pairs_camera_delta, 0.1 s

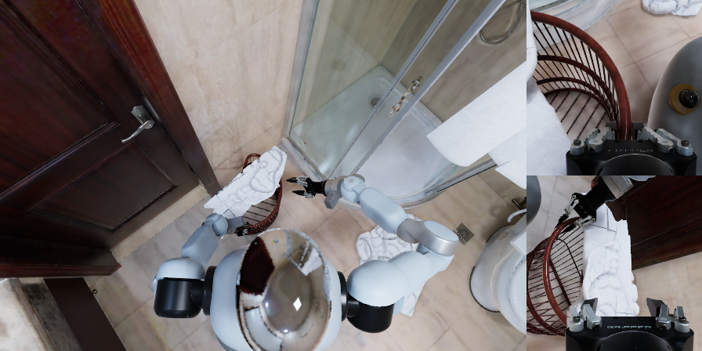R 123 48 1366, -75 -2 66, -45 -72 -53, 69. L -69 262 1566, 44 17 88, 20 94 -29, 20. Camera 1954, 1 -30 -95

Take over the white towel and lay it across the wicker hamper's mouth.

R: grip=+1 | L: position x=-2 y=+1 z=+1 rotation rx=-0.2 ry=-0.2 rz=+0.0 grip=-20
